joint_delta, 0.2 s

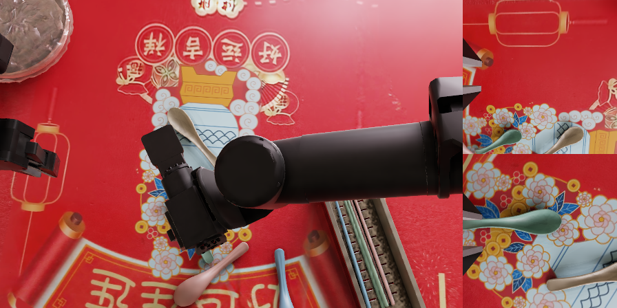R joints -73 -10 108 -97 -146 24 -70, 258 70 65, 0 -1 -100, 51 -86 1, 30. L joints -52 80 -65 -108 143 59 48, 319 302 162, 0 -25 -97, 0 -97 25, 21. Camera 151 17 851, 29 2 -96, 7 -100 0

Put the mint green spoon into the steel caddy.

R521538495567515521513501 L500500500500500500500501
